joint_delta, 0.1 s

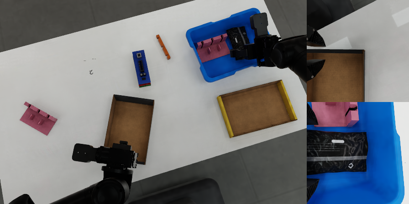R joints -53 -46 74 -51 -85 35 -6, 550 -439 16, 44 -2 -90, -5 -100 -1, 88. L joints -35 43 -83 -130 125 -59 90, 263 121 96, 1 -1 -100, 91 -42 1, 24. Camera 209 37 1024, 23 -7 -97, -29 -96 0

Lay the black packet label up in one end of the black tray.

R500500500500500500500501 L463508467484518472500499
